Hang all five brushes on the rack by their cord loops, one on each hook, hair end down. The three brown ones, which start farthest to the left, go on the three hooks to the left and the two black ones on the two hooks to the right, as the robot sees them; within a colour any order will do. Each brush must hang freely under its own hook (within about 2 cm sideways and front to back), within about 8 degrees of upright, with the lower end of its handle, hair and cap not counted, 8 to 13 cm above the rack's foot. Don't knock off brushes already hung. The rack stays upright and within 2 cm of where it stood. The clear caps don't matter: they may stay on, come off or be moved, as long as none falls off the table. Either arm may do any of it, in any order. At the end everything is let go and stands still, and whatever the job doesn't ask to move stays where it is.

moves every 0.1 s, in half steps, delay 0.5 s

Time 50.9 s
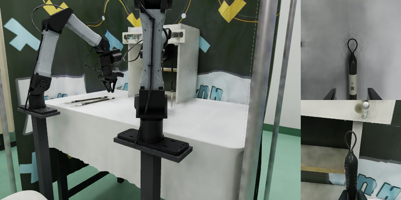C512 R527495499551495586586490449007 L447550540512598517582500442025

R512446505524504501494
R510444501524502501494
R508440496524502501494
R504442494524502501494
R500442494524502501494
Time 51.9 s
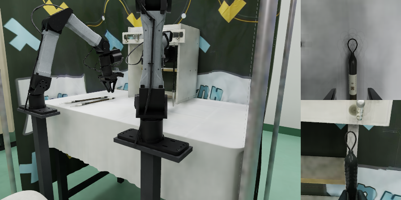C512 R530496502553487584584494446007 L447550540512598517582500442025

R502474494512500501494
R498474494512500501494
R498474494510500501494
R500474494510500501494
R502476494510500501494
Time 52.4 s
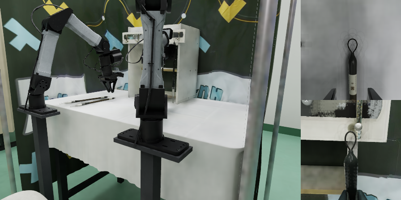C512 R530492503553483583584496446007 L447550540512598517582500442025

R500476494510500499494
R500476494508500498494
R500476494508500498494
R500490498
R500530504486500499494
R501558512476500501494
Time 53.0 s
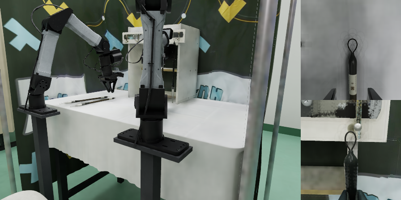C512 R530492503553483583584497446007 L447550540512598517582500442025

R501560514474500500494
R500500500500500500494
R500500500
hold
hold
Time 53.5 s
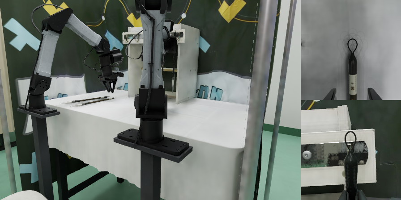C512 R530481500553470579584505446007 L447550540512598517582500442024

R500508504
R500510504
R500510504
R500526508488500501494
R499556512476500501494
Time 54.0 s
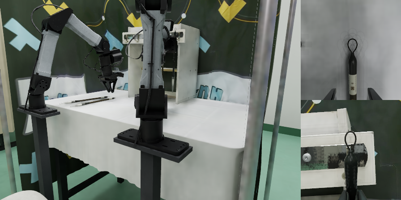C512 R530480500553469579584506446007 L447550540512598517582500442024

R499572514470500500494
R499566512474500500494
R499550510480500501494
R500536508486500499494
R498530506490500499494
R498528506490500499494
R498526504490500499494
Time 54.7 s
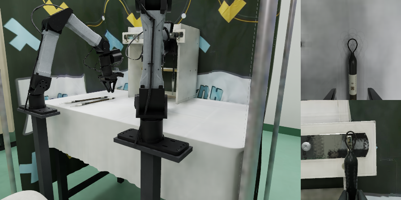C512 R530484500553473580584503446007 L447550540512598517582500442024

R500522504492500500494
R500514502
R500508502
hold
hold
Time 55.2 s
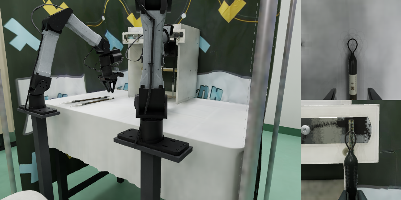C512 R530487501553476581584501446007 L447550540512598517582500442024

hold
hold
R502504498
R506508498498502502494
R508508502
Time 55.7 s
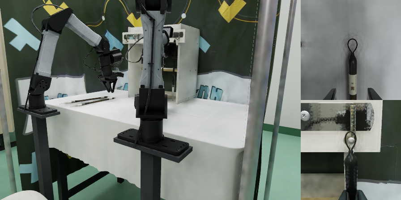C512 R530489501553479582584500445007 L447550540512598517582500442024

R510504509498498502494
R511502511
R509498513
R503492514500496502494
R499486514502494502494
R501480514504494502494
R503478514506494502494
R503478514506494502494
